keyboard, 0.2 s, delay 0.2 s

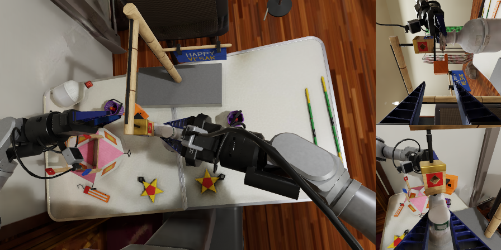R -162 541 50, -95 18 24, 25 4 97, 32. L -301 528 91, 99 -1 11, 2 100 -2, 52. Camera 903, -19 98 12, 98 19 0

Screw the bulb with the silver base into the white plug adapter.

R> a1 f1 s1 x32 L> d8 f1 w1
